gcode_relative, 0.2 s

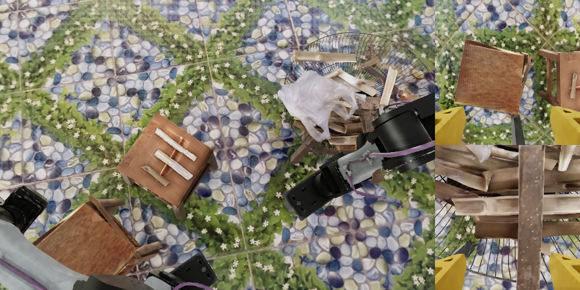R 15 -440 410, 30 -19 -94, -55 -84 0, 62. L 301 392 616, 28 10 -96, 35 -94 1, 64. Camera 25 86 1348, 24 -16 -96, -55 -83 0

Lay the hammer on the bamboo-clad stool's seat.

T1 G91 G1 X0.4 Y0.1 Z0.4 A0.2 B-0.1 C0.0 S62.2
T2 G91 G1 X0.0 Y0.0 Z0.0 A0.0 B0.0 C0.0 S63.9
